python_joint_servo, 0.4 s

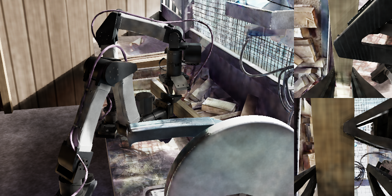R joints 59 118 38 81 8 -90, 275 173 155, 64 77 2, -1 -1 100, 82. L joints 1 85 71 -76 0 61, 250 234 171, 0 1 -100, -87 -49 -1, 26. Camera 337 -938 665, -15 91 -39, 99 16 0
right.servo_j([1.024, 2.065, 0.670, 1.409, 0.146, -1.572])
right.gripper.move(0.082)
left.servo_j([0.013, 1.485, 1.242, -1.327, -0.006, 1.072])
left.gripper.move(0.026)

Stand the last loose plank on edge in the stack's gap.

right.servo_j([1.034, 2.008, 0.543, 1.455, 0.166, -1.580])
left.servo_j([0.013, 1.486, 1.242, -1.329, -0.011, 1.072])
left.gripper.move(0.000)
